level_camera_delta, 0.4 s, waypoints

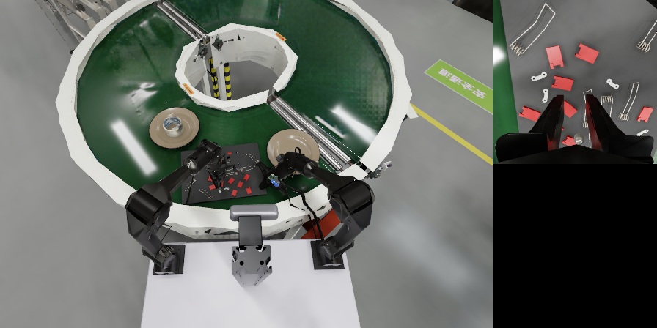R 61 968 396, -44 89 -4, -65 -29 70, 0. L -109 924 426, 5 99 10, -18 -9 98, 22. Camera 997, 0 89 46, 100 0 0

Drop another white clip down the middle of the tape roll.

R502511500499500498500 L525525467490521506499
